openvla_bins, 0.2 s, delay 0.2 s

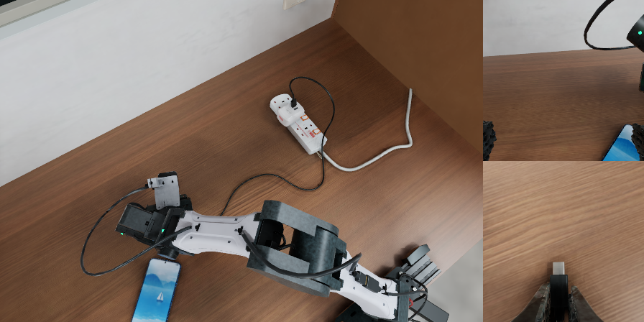R -175 98 784, -15 -31 94, 98 -16 11, 11. L -238 317 516, -51 -70 51, 86 -43 28, 89. Camera 764, 1 -44 -90

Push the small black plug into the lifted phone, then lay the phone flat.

127 127 126 128 128 128 0 132 123 137 101 136 132 255
